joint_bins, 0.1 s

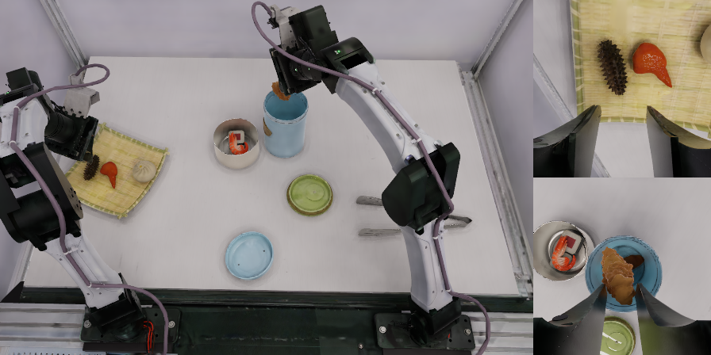R joints 31 125 131 -51 0 0, 475 -16 234, 62 37 -70, 52 -86 0, 25. L joints 26 108 87 -52 18 43, 369 461 106, 39 -13 -91, -32 -95 0, 41. Camera -175 13 945, 50 2 -87, 2 -100 0

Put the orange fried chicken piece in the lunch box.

128 128 128 128 128 128 54 128 128 128 128 127 127 119
